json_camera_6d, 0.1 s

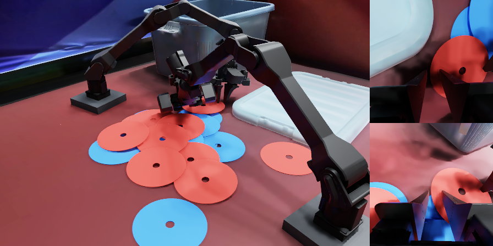R 2 -60 1085, -6 28 96, 96 -23 12, 27. L 134 -83 1136, -11 96 25, -91 0 -42, 25. Camera 499, 0 -87 -49
{"right": {"position": [0.002, -0.060, 1.085], "rotation": [-0.259, -0.932, 0.254, 0.964, -0.234, 0.123], "gripper": 0.027}, "left": {"position": [0.134, -0.083, 1.136], "rotation": [0.403, 0.276, -0.873, -0.908, 0.005, -0.418], "gripper": 0.025}}

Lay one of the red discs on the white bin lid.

{"right": {"position": [0.007, -0.060, 1.085], "rotation": [-0.260, -0.930, 0.260, 0.964, -0.236, 0.122], "gripper": 0.026}, "left": {"position": [0.129, -0.082, 1.135], "rotation": [0.404, 0.277, -0.872, -0.907, 0.000, -0.421], "gripper": 0.026}}
